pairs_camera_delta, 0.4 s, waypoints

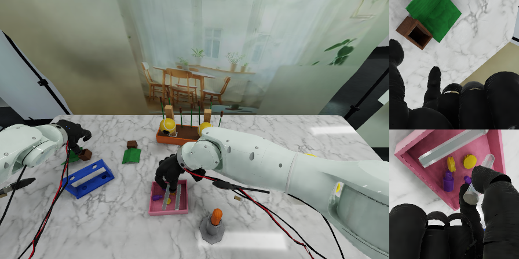R -92 209 551, -23 97 5, 65 19 -74, 9, tips 12 -131 195, 5 -152 185, -10 -130 105, 7 -131 92, 23 -123 99. L -465 66 648, -21 69 69, -17 -72 67, 50, tips -38 113 208, -40 180 193, -21 130 100, -12 126 85, 11 123 92. Camera 611, 0 -68 -74

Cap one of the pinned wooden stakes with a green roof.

R: position x=+0 y=+2 z=+1 rotation rx=-0.1 ry=+0.0 rz=-0.3 grip=+24 thumb thumb_x=-9 thumb_y=+7 thumb_z=+4 index index_x=-4 index_y=-10 index_z=+5 | L: position x=+0 y=+0 z=+0 grip=+3 thumb thumb_x=+0 thumb_y=+0 thumb_z=+0 index index_x=+0 index_y=+0 index_z=+0 little little_x=+0 little_y=+0 little_z=+0
